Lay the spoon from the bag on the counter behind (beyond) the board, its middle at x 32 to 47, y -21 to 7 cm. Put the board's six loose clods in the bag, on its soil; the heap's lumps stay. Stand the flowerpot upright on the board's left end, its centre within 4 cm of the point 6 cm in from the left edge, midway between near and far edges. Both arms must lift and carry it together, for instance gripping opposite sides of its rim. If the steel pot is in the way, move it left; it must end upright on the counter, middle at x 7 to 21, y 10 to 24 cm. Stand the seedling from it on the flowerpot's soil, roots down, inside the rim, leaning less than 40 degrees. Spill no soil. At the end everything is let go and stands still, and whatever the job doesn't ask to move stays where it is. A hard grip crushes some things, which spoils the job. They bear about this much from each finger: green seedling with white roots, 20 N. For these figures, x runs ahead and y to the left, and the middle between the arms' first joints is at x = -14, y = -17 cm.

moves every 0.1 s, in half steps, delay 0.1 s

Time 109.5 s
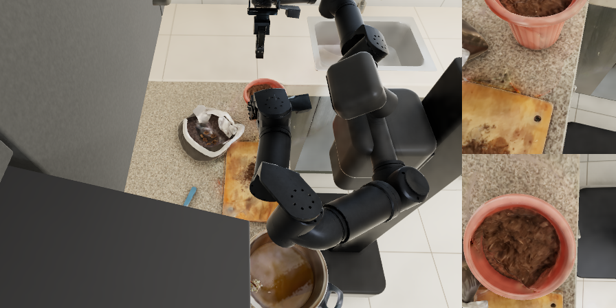C557 R526700487498594467499467406037e591666522 L526709417500593538516537409041e530647311

R539598520 L534554626500522508500
R527582502 L530546600499518506500
R515564495 L525536574499514504500
R505530493 L511518539498506502500
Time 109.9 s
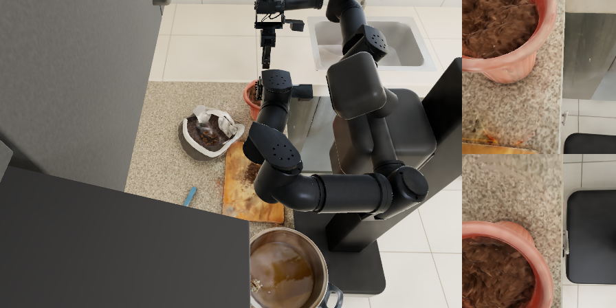C557 R532717491499594466498466406037e597670522 L532718440500593538501538407041e525650334

R502506498 L505508511
hold
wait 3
R499530488 L494528510
R497556476 L490556521
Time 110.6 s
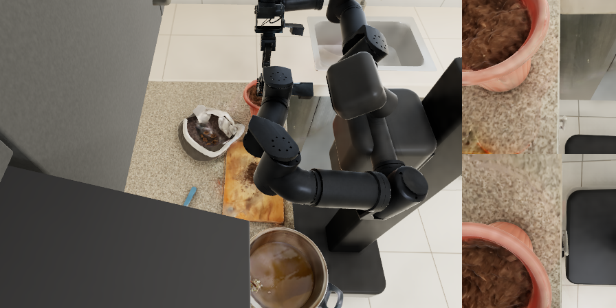C557 R532721490499594466498466406037e597671522 L533720444500593537499537407041e525652340

R497556476 L497564523
R498548480 L503556522
R499526488498498500463 L505532513500500498460
R501506496498498500463 L512512508503500493460
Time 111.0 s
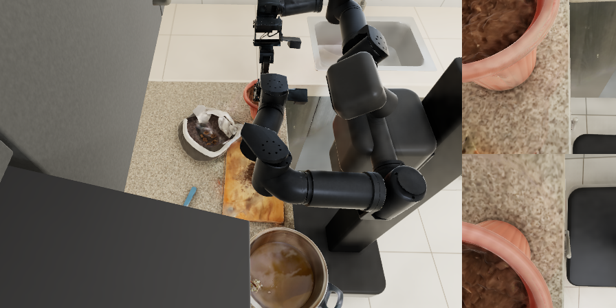C557 R532731486500594466499466406031e597672522 L531731447499593536498536407035e523662343

R500500500500500502475 L503498503502500500471
R499502504502500502483 L500502498500500500482
R499502504502500500483 L500502498500500500482
R499502504502500500483 L500502498500500500482
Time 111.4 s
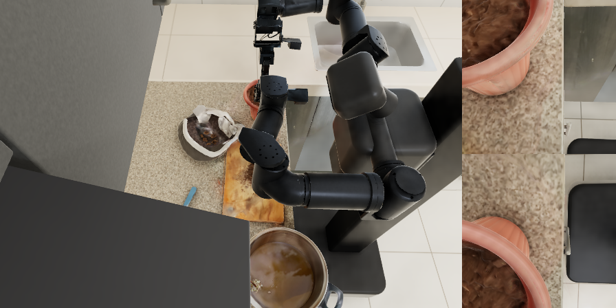C557 R532731485499593464499464407018e597672522 L532731448500593538498538407019e523665344

R501502504
hold
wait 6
R503466493 L502466489
R505432487 L504430481
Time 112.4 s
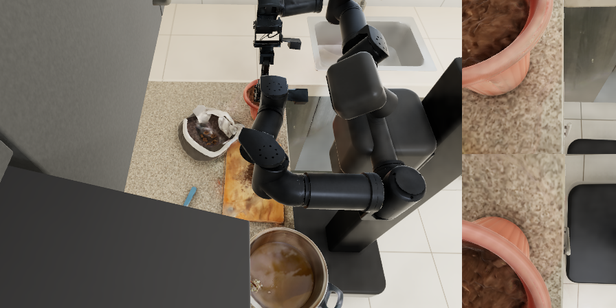C557 R532730485500594465499465406018e597672522 L532731448501593538498538407019e523665342

R502416463 L499406459
R502414444 L497404441
R499426422 L494416419
R497438411 L492428408
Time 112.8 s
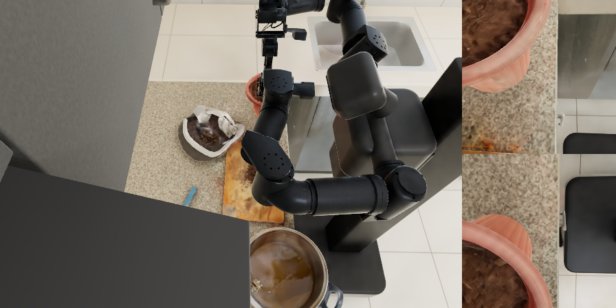C557 R533713475500593464499464407017e597671522 L533715439501593537498537407019e523658333

R497452402 L492444397
R494460397 L491452393
R493470393 L490464390
R490478392 L487472388
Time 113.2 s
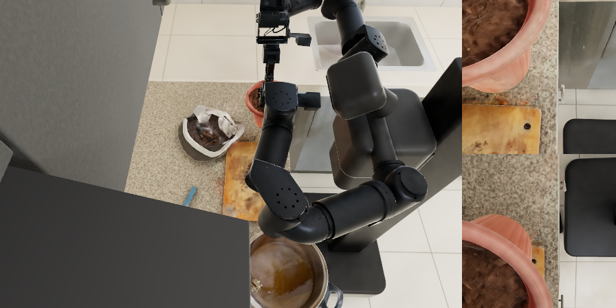C557 R532704454500593464498464407017e591666522 L532705418501593537498537407019e528654311

R490488390 L487482386
R490494390 L487488384
R490500390e409482469 L487496386
R488506390e401492460 L485502387
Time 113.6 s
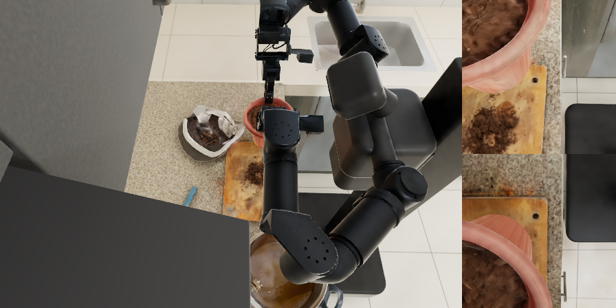C557 R530702431499593465498465407017e576658518 L530703395501592538498538408018e539656289

R489520388 L485512385
R489526388 L485520385
R488532392 L482528389
R485536395 L480534392
